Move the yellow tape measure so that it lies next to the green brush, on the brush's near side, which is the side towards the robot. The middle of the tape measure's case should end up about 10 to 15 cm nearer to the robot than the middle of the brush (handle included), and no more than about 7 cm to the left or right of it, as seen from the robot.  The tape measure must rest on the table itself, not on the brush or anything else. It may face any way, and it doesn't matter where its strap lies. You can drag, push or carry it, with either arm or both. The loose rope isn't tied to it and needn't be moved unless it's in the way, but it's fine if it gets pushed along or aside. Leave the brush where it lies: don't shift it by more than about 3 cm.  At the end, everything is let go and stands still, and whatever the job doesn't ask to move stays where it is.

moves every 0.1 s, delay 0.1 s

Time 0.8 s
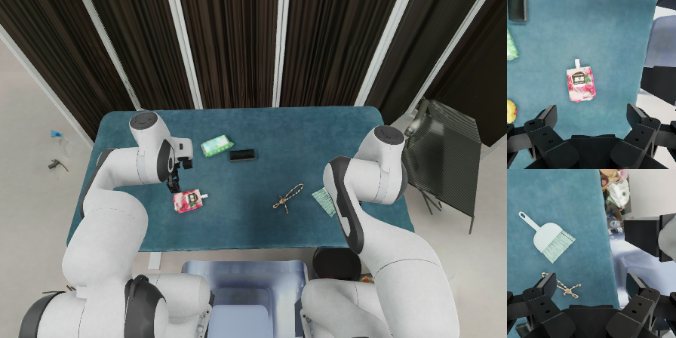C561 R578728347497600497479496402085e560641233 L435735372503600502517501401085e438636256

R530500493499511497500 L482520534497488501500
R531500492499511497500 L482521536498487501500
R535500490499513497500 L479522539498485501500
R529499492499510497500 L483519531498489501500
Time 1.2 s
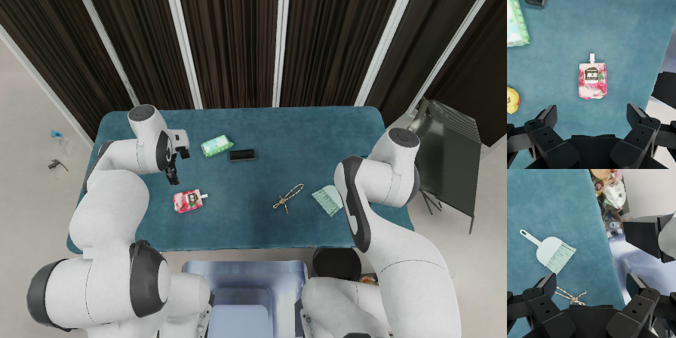C561 R586728345497600497469496405085e559641233 L430740381503600501529500404085e438634269

R530499490499510498500 L482521533497489501500
R531499488499511498500 L482523536498487501500
R535500486499513497500 L479524541498485501500
R528500488499510497500 L483521533498489501500
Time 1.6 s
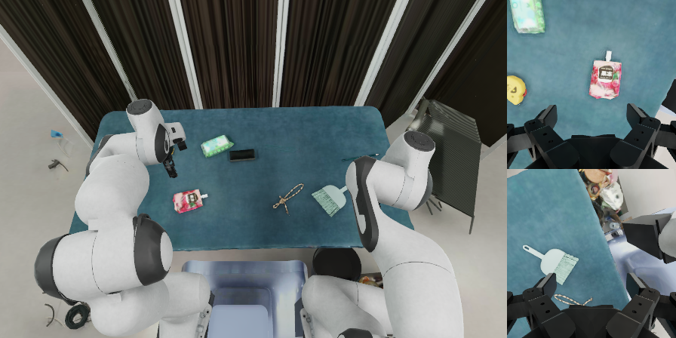C561 R593728343496600497460496408085e557641233 L425745390502600501540500408085e437634281

R528500486499511498500 L482522534498489500500
R529499485499511498500 L482523537498487500500
R533499482499513497500 L479524541498485500500
R527499485499510497500 L484520533498488500500
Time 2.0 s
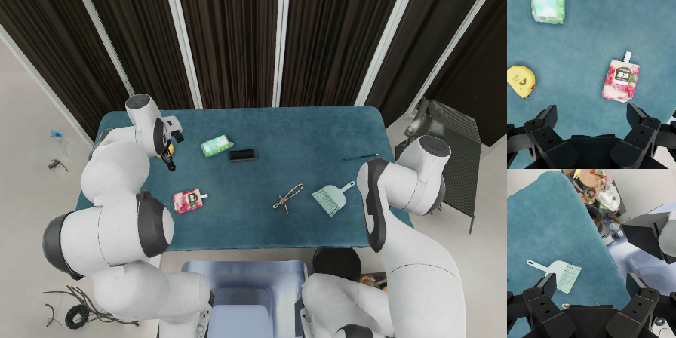C561 R601729339496600498451496413085e556641233 L420750399501600501550500413085e436635292

R526499483499511498500 L484523535499488500500
R526499481499511498500 L483524537499487499500
R530499478499513498500 L481525541499485499500
R524499481499510497500 L485521533499488499500
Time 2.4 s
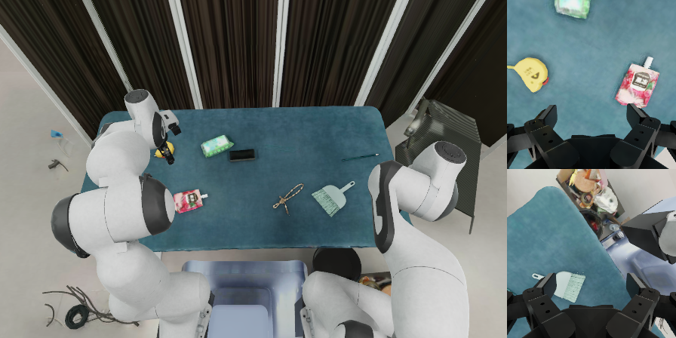C561 R608729336495600498442496418085e554642233 L415755408500600500559500420085e434639303

R524498479499510497500 L485523536499488499500
R524498478499511497500 L485524538499487499500
R527498475499513498500 L482526542500485498500
R521497479499510498500 L486522534500488498500
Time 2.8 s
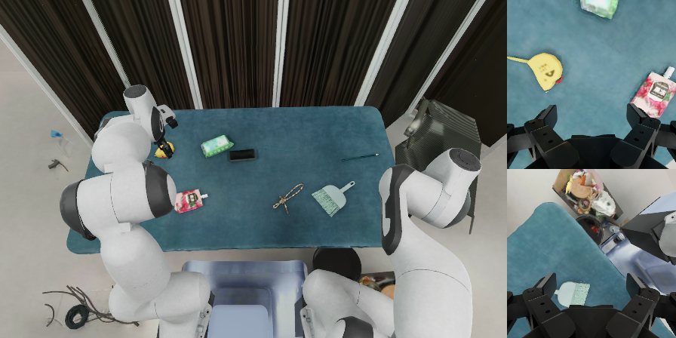C561 R615729331496600498435496424085e553642234 L410759418499600500568501427085e433643313

R522497476499511498500 L485525535499488498500
R522497474499511498500 L484527536499486499500
R524498471498513498500 L482529540499485499500
R518498475499510498500 L487524532499488498500
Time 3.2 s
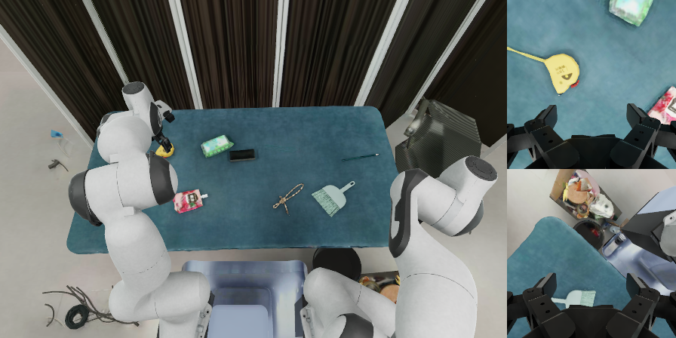C561 R621729326495600499427496432085e551642234 L405765427499600500576501435085e431649322

R519497472498511498500 L487528532499488498500
R519497470498512498500 L488529530499487498500
R519497468498513498500 L488529528499487498500
R518497468499512498500 L490529525499488498500
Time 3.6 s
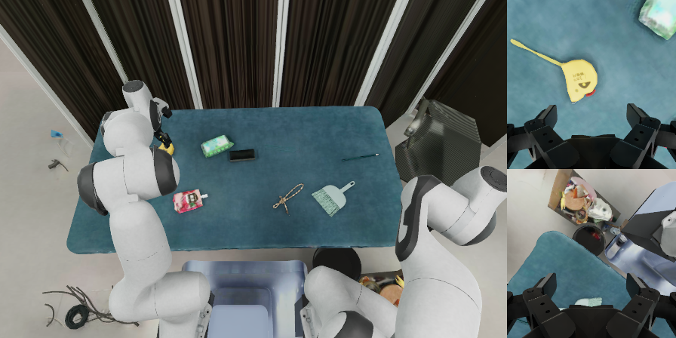C561 R627729319495600499420496440085e549642234 L401772435499600501583502444085e430656331

R515497470499511499500 L493527520499490498500
R512497473498509499500 L495524516499492498500
R509497476498508499500 L497520513499493498500
R506497480498507498500 L498516510499494498500
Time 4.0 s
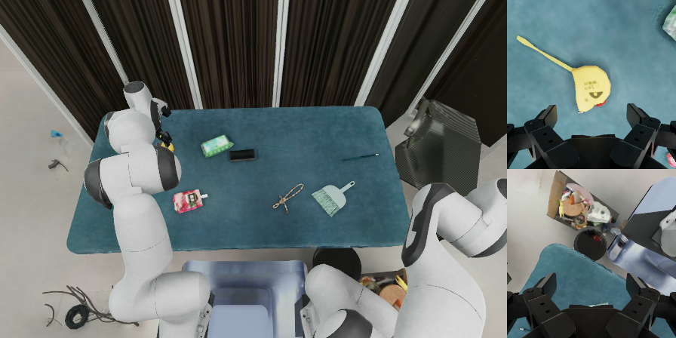C561 R632729313495600500415496448085e547643234 L398778440499600501587502451085e429663337

R505497483498506498500 L499514508499494498500
R504498483498505498500 L500514506499494498500
R504498483498505499500 L501515505499494498500
R504498482498505499500 L501516504499495498500
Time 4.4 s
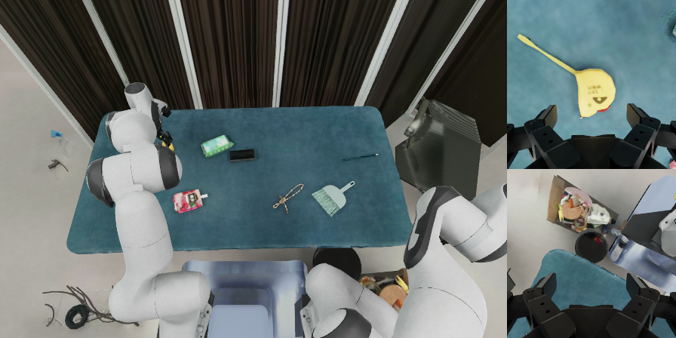C561 R634729310495600500413496452085e546643234 L398781441499600500589501454085e429665339

R503498483498505499500 L501514504500495498500
R502497486498504499500 L501512505500496498500
R500497489498503498500 L501509505500497499500
R499497490498502498500 L501507505500497499500
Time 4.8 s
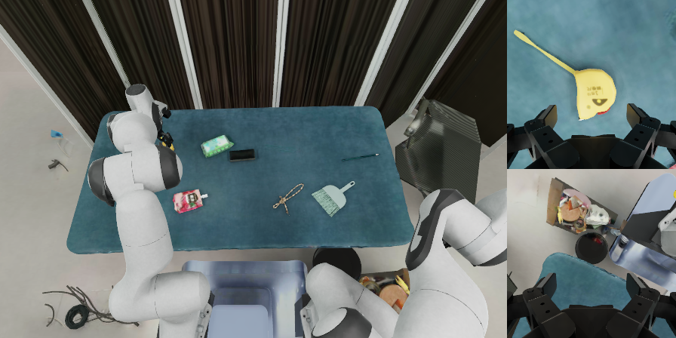C561 R635729308495600500411496454085e546643234 L398783441499600499590501456085e428666340

R499497491 L501506505500497499500
R499498491 L501506505
R498498492 L501506504
R498499494 L500505503
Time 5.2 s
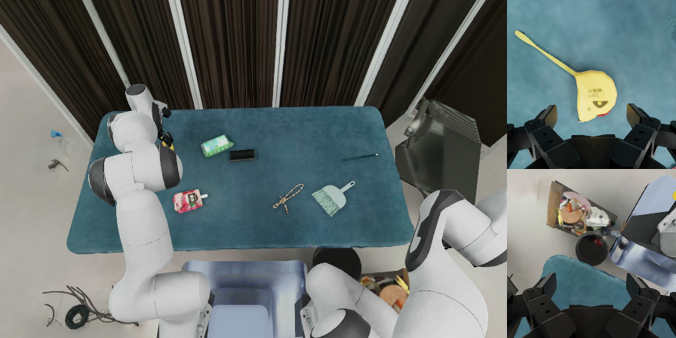C561 R635728307496600499411496455085e545643233 L398784442499600500591500458085e428667340

R498500497 L500503501
R498502499
R498503500 L501498499
R499503501 L501497499
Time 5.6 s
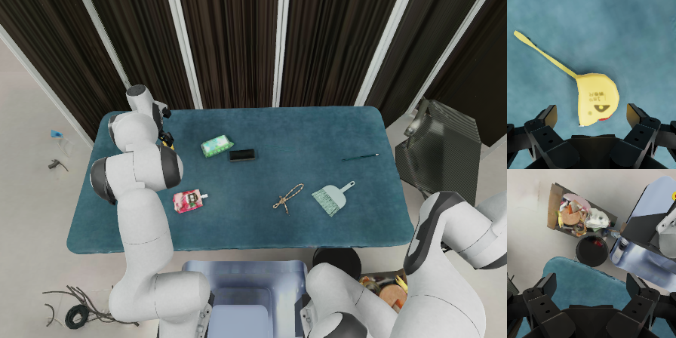C561 R634728305496600499410496456085e544644232 L398786443500600500591500459085e428669341

L501497498
L501498498
R502500501 L501498497
R502500501 L501499498
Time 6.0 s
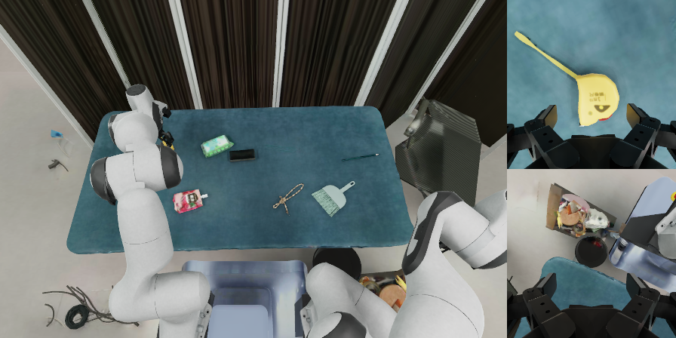C561 R634728305496600498410496456085e544644232 L398785443500600500591500459085e428669341

R502500501 L501498498
R502500501 L501498498
R502500501 L501498498
R502500501 L504504495
L507510491
L507517491
L505522492
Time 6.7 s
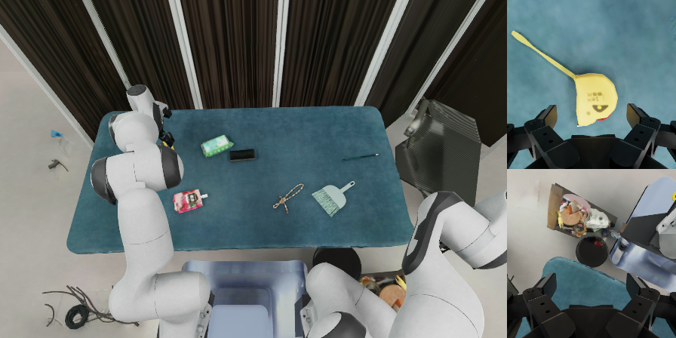C561 R634728306497600498410497456085e544644232 L399786442500600499591499459085e428669341

L503520495
L501521498
L500520500
L500519501
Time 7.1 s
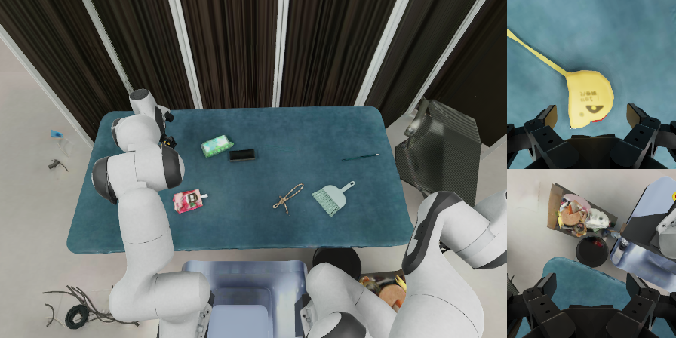C561 R634728306497600498410497456085e544644232 L400790440500600498591499459085e429669342

L500519501
L500515502
L500515502
L500515502
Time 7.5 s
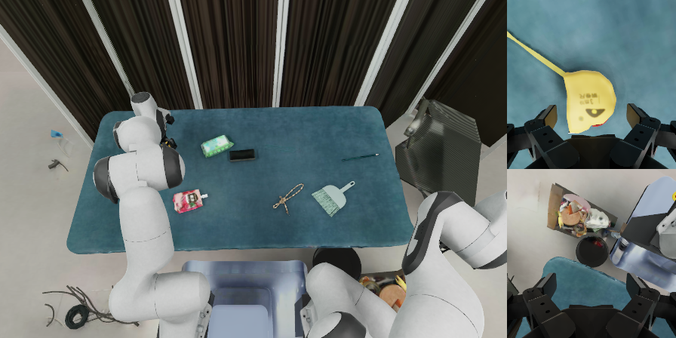C561 R634728306497600498410497456085e544644232 L399794440500600498591499459085e429671343

L500516503
L501514503
L501511503
L501509503
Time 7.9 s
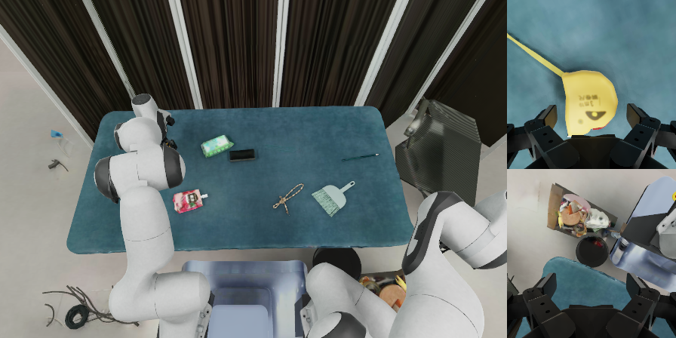C561 R634728306497600498410497456085e544644232 L399796440500600498591499459085e429672343

L501507503
L501507504
L501507503
L501507502502501500460
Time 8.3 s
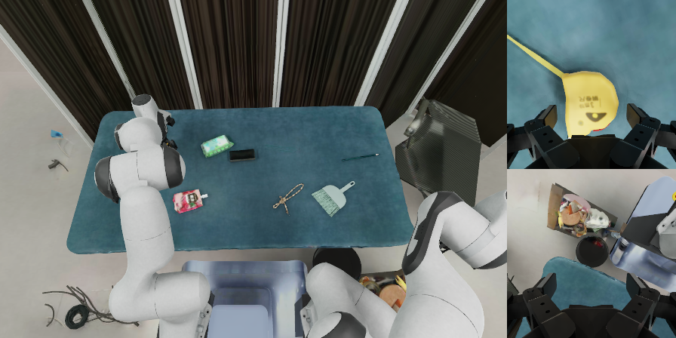C561 R634728306497600498410497456085e544644232 L399796440500600498591500459085e429672344

L501505501501501499460
L500503500501501499460
L499500499500501499460
L499500499500501499460
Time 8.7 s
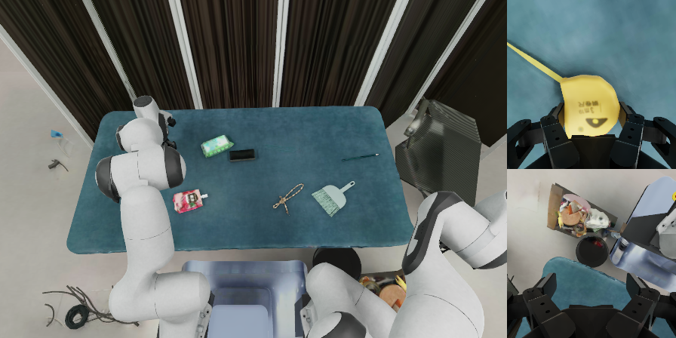C561 R634728306497600498410496456085e544644232 L400798441500600499591500459062e429673344

L499500499500501499460
L499500499500501499460
hold
hold
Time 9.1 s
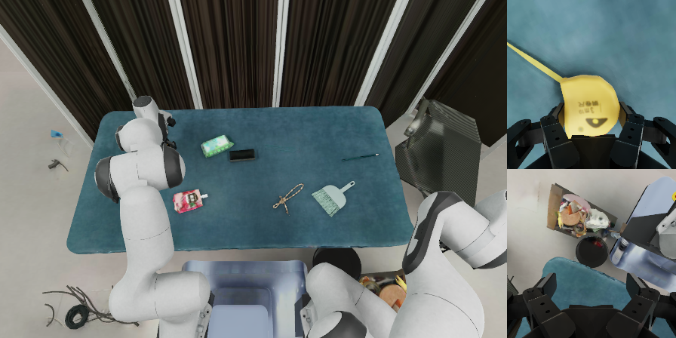C561 R634729306497600498410496456085e544644233 L400798441500600500591500459062e428673344

hold
hold
hold
hold
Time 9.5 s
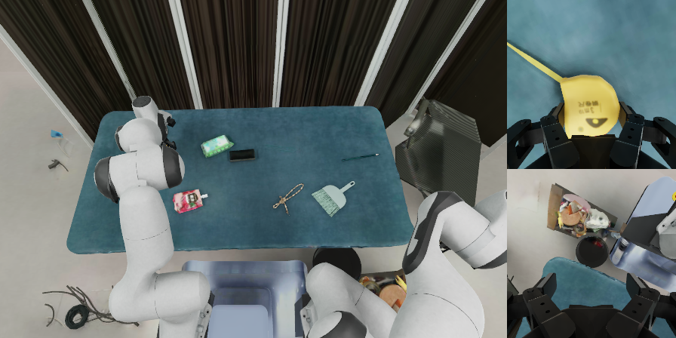C561 R634728306497600498410496456085e544644233 L400798441501600500591499458062e428673344

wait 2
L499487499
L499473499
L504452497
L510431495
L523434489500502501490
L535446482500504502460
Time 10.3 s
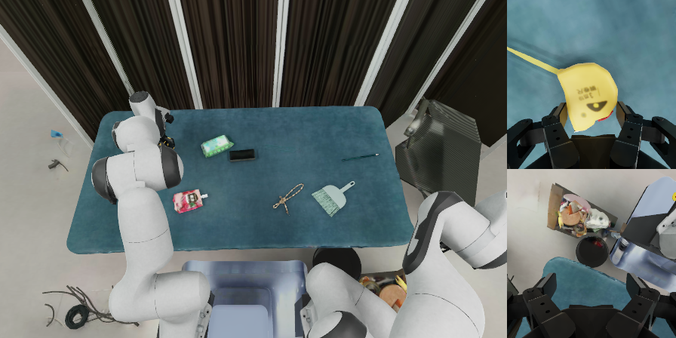C561 R634728306497600498410496456085e544644233 L400789441502600500591498458054e429669341

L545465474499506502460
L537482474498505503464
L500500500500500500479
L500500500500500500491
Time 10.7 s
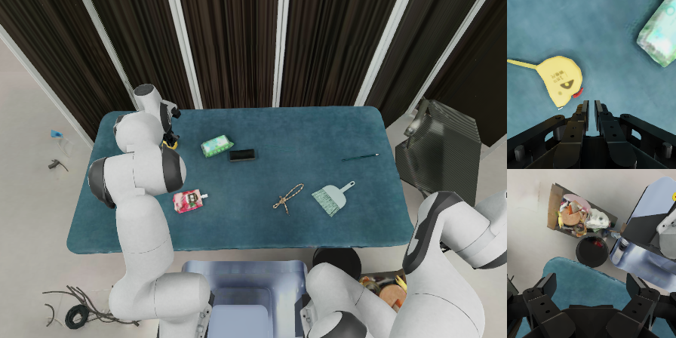C561 R634728306497600498410496456085e544644233 L411780438503600500589497454005e432661335

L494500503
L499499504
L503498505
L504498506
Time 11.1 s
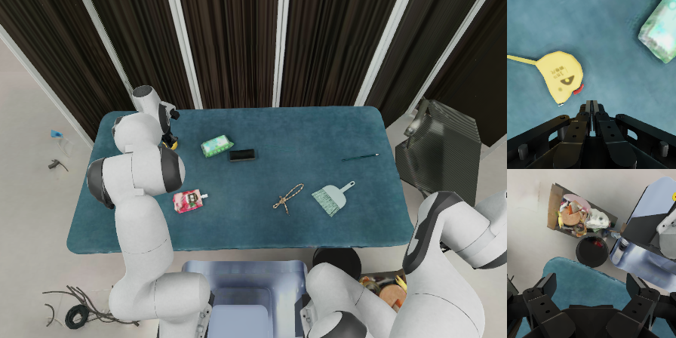C561 R634728306497600498410496456085e544644233 L409780437504600500589497454002e432660335

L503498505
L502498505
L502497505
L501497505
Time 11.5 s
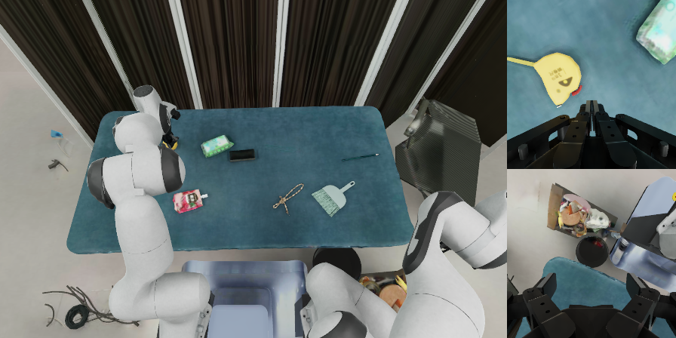C561 R634728306497600498410496456085e544644233 L410780437504600500589497454002e432660335

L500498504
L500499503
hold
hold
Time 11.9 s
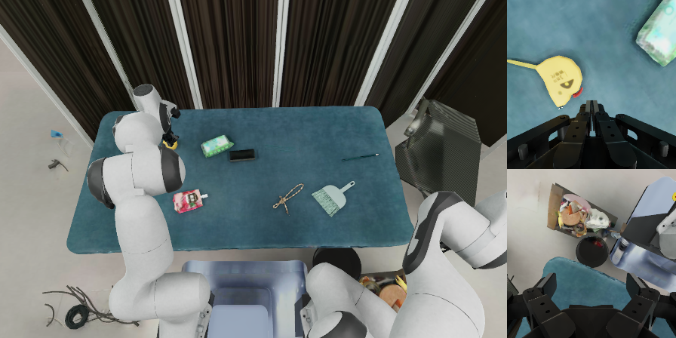C561 R634728306497600498410496456085e544644233 L410779438504600501588497453002e432660335

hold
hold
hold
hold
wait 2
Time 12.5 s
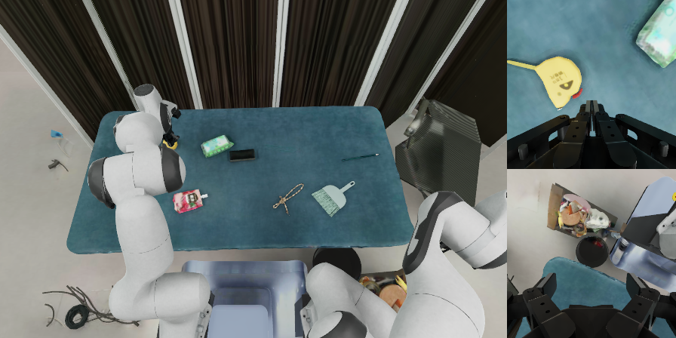C561 R634728306497600498410496456085e544644233 L411780438504600501589497454002e432661335

hold
L493501510500494501540
L488503519499489502540
L488504520499489501540
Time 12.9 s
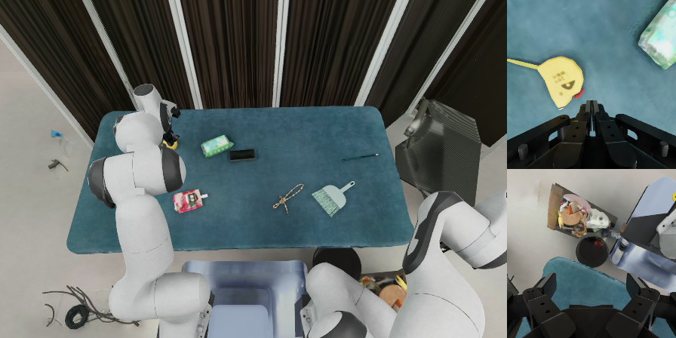C561 R635728306497600498410496456085e544644233 L410779439503600501590498457008e432661336

L488507522499489501540
L489509521499490501540
L491509519499490501540
L492508517499491500534
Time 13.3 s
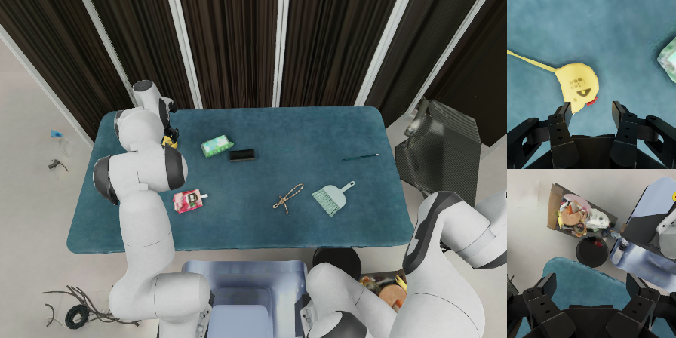C561 R635728306497600498410496456085e544644233 L406781445501600501595499468057e432666340

L494506515500493500522
L496506511500494500510
L497506508500494499500
L498506506499494499500
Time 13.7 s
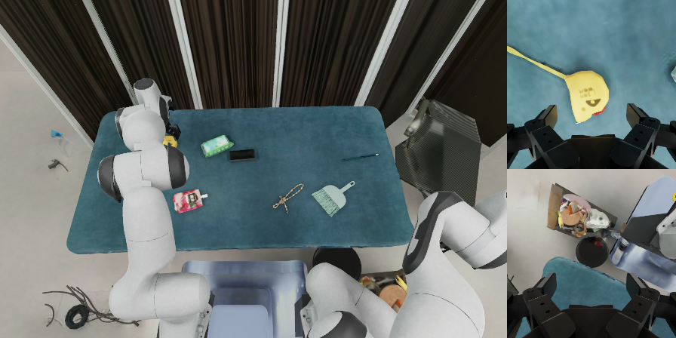C561 R634728305497600498410496456085e544644233 L404783449499600501597501475085e432671343

L498507506499494499500
L498506505500495499500
L499504504500497499500
L500502502
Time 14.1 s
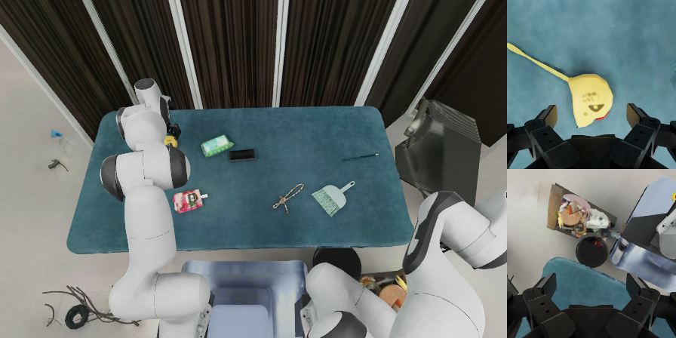C561 R634728305497600498410496456085e544644233 L403786450499600500598501480085e432673345

hold
hold
hold
hold
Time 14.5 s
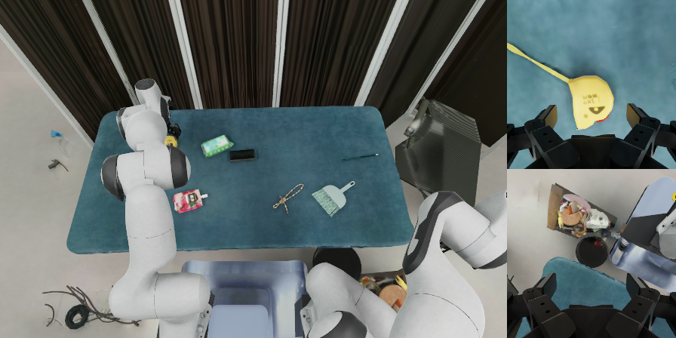C561 R634728305497600498410496456085e544644233 L403786451499600500598501481085e432674345

hold
hold
hold
hold
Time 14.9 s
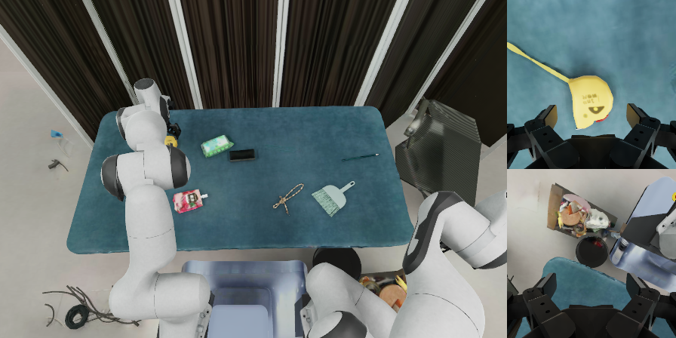C561 R634728305497600498410496456085e544644233 L403786451500600500598500481085e432674345

L500511498500499499500
L500519497500498499500
L500521496
L499522498
L499520500501498500500
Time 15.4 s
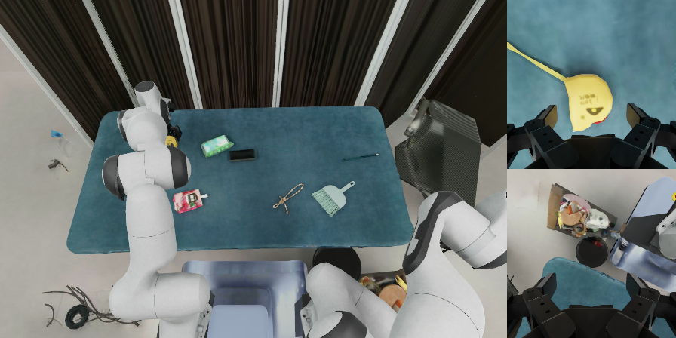C561 R634728305497600498410496456085e544644233 L404790450501600499598499483085e432676346

L499517501
L499514502
L498511503
L498507503
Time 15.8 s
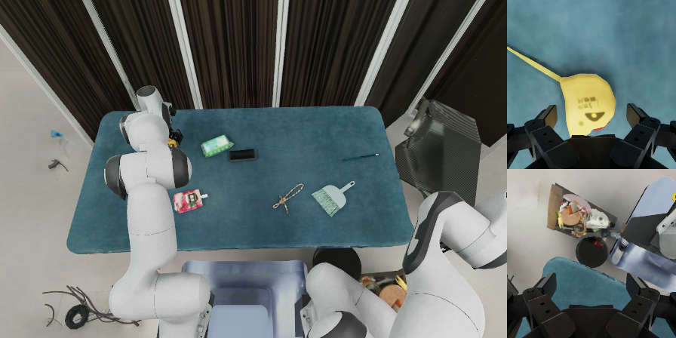C561 R634728305497600498410496456085e544644233 L404795449501600498599499483085e431678347

L499507504
L499508504
L499510504
L499508504
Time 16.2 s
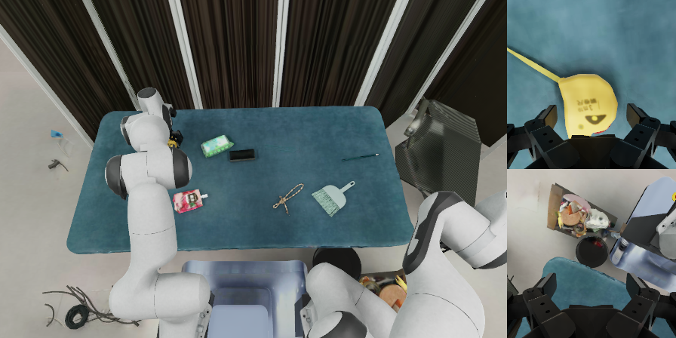C561 R634728305497600498410496456085e544644233 L404797449501600498599499483085e431679348

L499506504
L499503504
L499501505
L500500504
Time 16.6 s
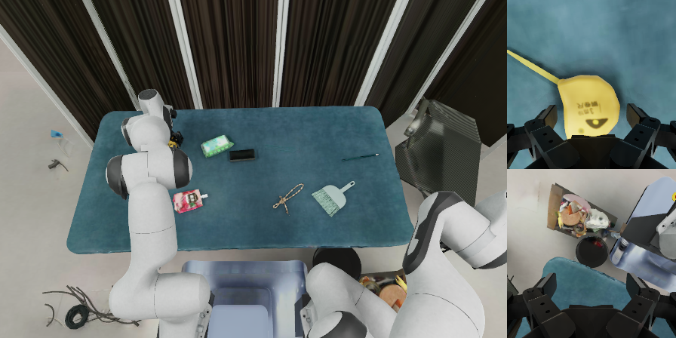C561 R634728305497600498410496456085e544644233 L403799449501600499599499483085e431680348

L500500502
L501501501500500500460
L500501500500500500460
L500501500500500500460
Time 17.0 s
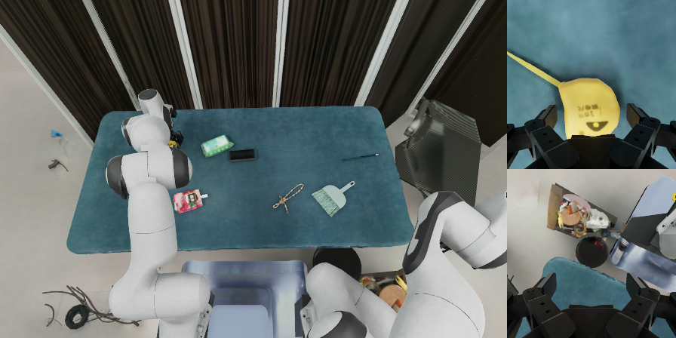C561 R634728305497600498410496456085e544644233 L404799450501600500599499484078e431680348

L499500500500500500460
L499501499500500500460
L499501499500500500460
L499501499499500500460
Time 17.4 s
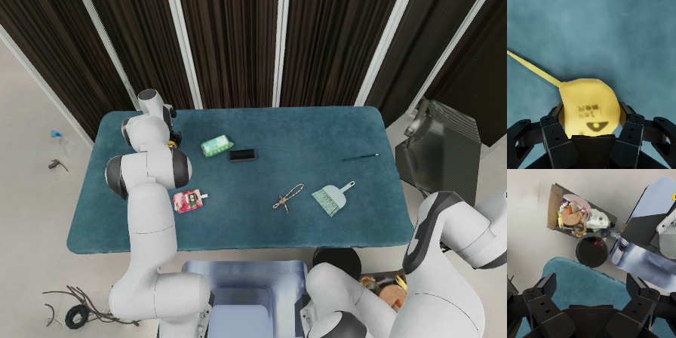C561 R634728305497600498410496456085e544644233 L404799450501600500599499484062e431680348

hold
hold
hold
hold
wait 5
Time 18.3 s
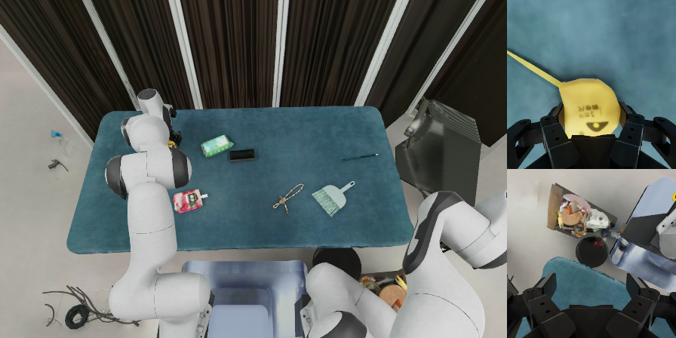C561 R634728306497600498410496456085e544644233 L404799450501600500599499484062e431681348

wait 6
L500498499
L500495499
L500485499
L500475499
L505457497
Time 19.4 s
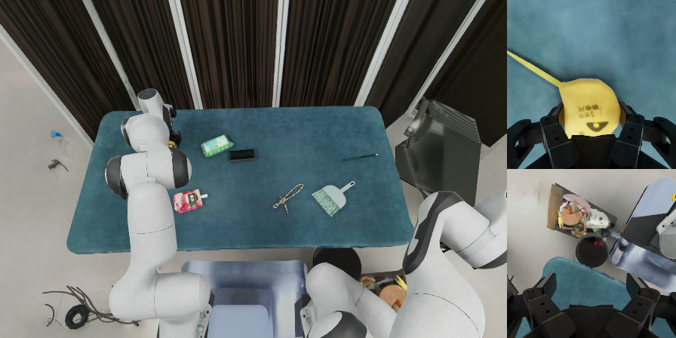C561 R634728306497600498410496456085e544644233 L403798450501600499599499484062e431680348

L510439496
L524440489502502500490
L537447482502504500490
L548460473501505500490
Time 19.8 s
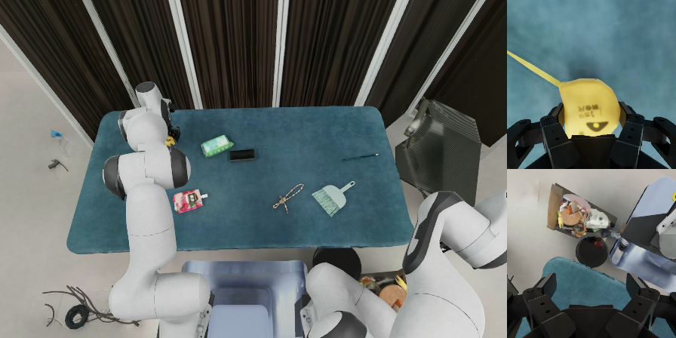C561 R634728306497600498410496456085e544644233 L405789451501600499599499483062e432676346

L541473472500504500490
L542481470501506500490
L541484471502507500490
L543485469502509500490
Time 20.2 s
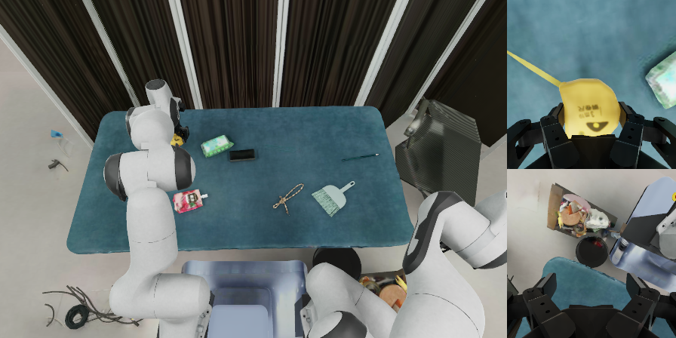C561 R634728306497600498410496456085e544644233 L416785446501600497598499478062e436669342

L536484473502507500490
L538483472503508499490
L540482472503509499490
L544482469503510499490
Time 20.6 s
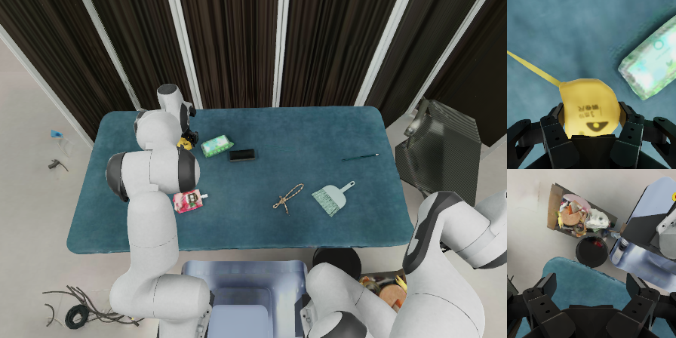C561 R634728306497600498410496456085e544644233 L427785440500600497596499471062e440664339

L536482473503509499490
L537482472503510499490
L538482471503510500490
L542483469503511499490
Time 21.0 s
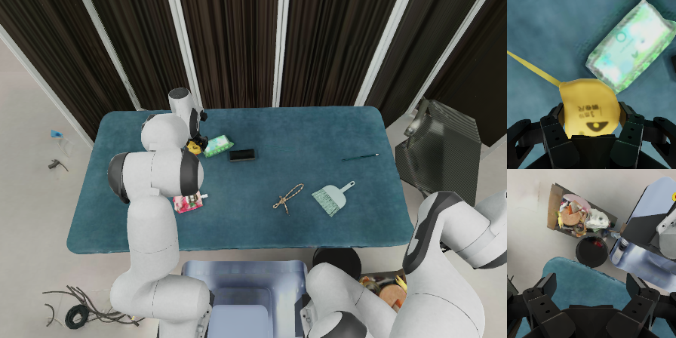C561 R634728306497600498410496456085e544644233 L438785435500600497593499464062e443661335

L535483473503509499490
L536483472503510499490
L537483471503510499490
L541483469503511499490
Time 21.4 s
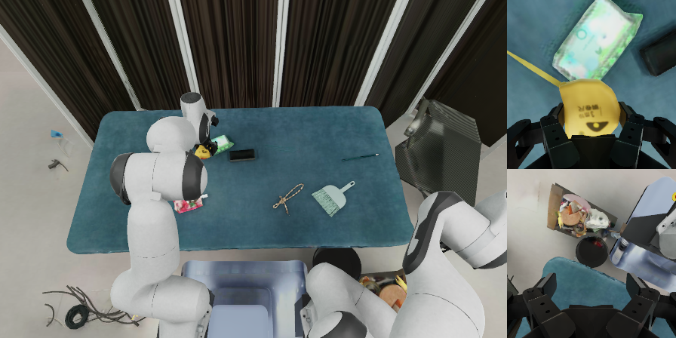C561 R634728306497600498410496456085e544644233 L449785430500600497590499457062e446657332

L534483473503510499490
L535483472503510499490
L536484471503510499490
L540484469503511499490
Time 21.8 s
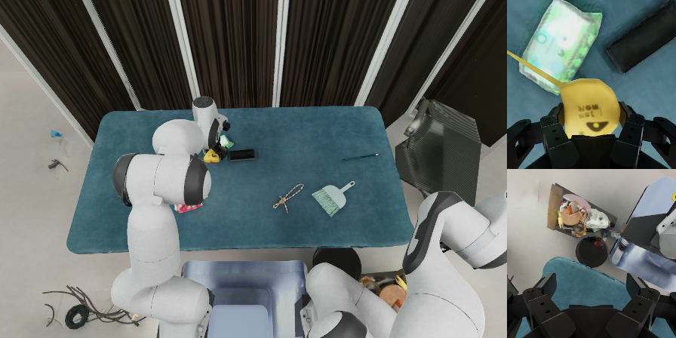C561 R634728306497600498410496456085e544644233 L460785424500600497586499449062e449655329

L532484473503509499490
L534484472503509499490
L535484472503509499490
L539484470503510499490
